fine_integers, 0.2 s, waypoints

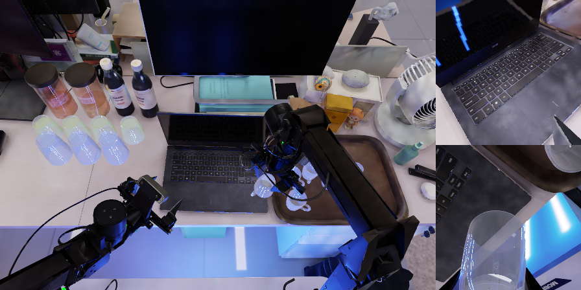R 294 -175 156, -10 16 -98, -77 -63 -3, 43. L 272 85 146, 73 -56 -38, -65 -75 -13, 87. Camera -4 -29 847, 51 -3 -86, -1 -100 2
29377,-17467,15563,-27418,12951,2336,4334,27162,8460,14562,22082,-9325,15561,8703

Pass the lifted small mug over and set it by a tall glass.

29463,-13677,15877,-27149,12981,2130,0,26767,7748,14970,21735,-9720,15364,8740
